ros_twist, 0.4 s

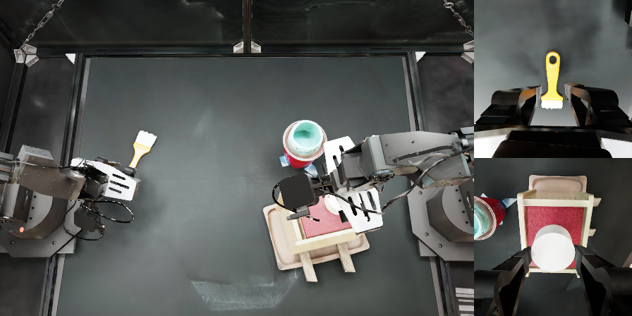R -20 -167 235, 0 1 -100, -96 -26 0, 47. L 95 278 37, 40 -15 -91, 34 94 0, 30. Camera -202 0 959, 33 2 -94, 1 -100 -2

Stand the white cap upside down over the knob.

right_twist: {linear: {x: -0.001, y: 0.010, z: -0.078}, angular: {x: 0.00, y: 0.00, z: 0.00}}
right_gripper: {position: 0.003}
left_twist: {linear: {x: -0.001, y: 0.000, z: -0.049}, angular: {x: 0.01, y: 0.00, z: 0.00}}
left_gripper: {position: 0.042}
